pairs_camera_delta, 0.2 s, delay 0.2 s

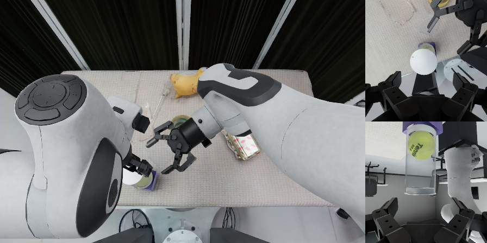R -78 107 621, -80 59 9, 54 78 -33, 85. L -138 101 520, -1 39 92, 91 38 -15, 85. Camera 848, 1 -38 -92

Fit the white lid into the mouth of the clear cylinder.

done
